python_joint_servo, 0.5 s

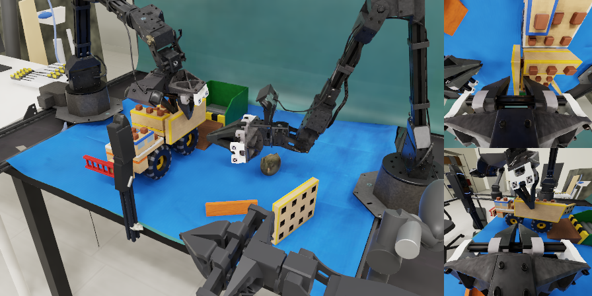R joints 16 15 57 1 -67 0, -115 -53 121, -26 96 -7, 96 26 0, 0. L joints -19 21 -8 15 83 68, -92 44 146, 27 1 -96, -1 100 0, 31. Camera -777 -448 546, 75 42 -51, 49 -87 0
right.servo_j([0.280, 0.261, 0.990, 0.011, -1.173, 0.000])
right.gripper.move(0.000)
left.servo_j([-0.333, 0.358, -0.137, 0.258, 1.452, 1.186])
left.gripper.move(0.031)

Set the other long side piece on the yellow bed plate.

left.servo_j([-0.349, 0.351, -0.232, 0.254, 1.555, 1.195])
left.gripper.move(0.032)
